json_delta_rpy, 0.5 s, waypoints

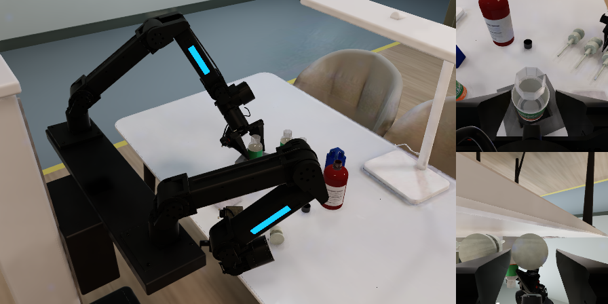R 224 -186 26, 53 74 -41, -81 58 0, 50. L 431 -11 108, 8 -77 -64, -99 -11 0, 58. Camera -269 -857 871, 47 67 -57, 82 -58 0

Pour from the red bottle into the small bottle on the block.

{"right": {"position": {"x": 31.5, "y": -4.4, "z": 35.9}, "rotation": {"roll": -1.8, "pitch": 1.9, "yaw": -5.8}, "grip": 0.67}, "left": {"position": {"x": -0.2, "y": -0.1, "z": 0.2}, "grip": 0.70}}
